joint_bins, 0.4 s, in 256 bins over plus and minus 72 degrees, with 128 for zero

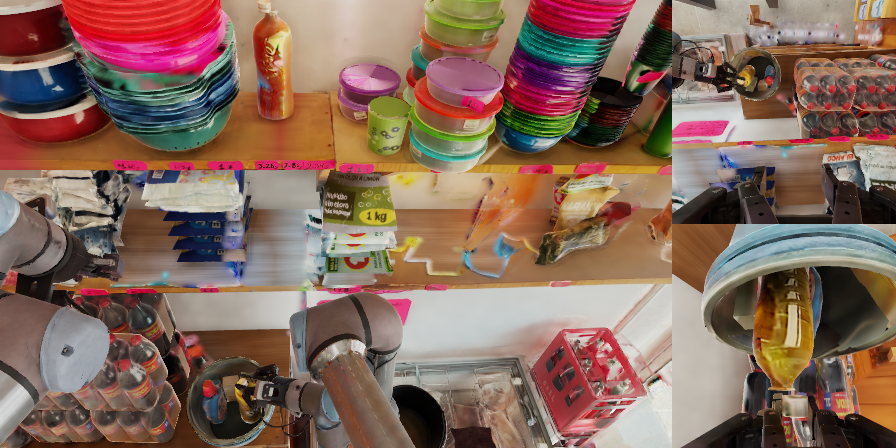R joints 110 10 89 -248 -49 -21, 438 182 -304, 39 84 -38, -91 42 0, 24. L joints 71 -127 135 -123 -81 -14, 373 364 263, 45 1 -89, 2 100 2, 54. Camera -112 2 863, 71 -7 -70, -5 -100 5

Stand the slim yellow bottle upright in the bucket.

127 133 121 130 129 127 1 128 128 128 128 128 128 160
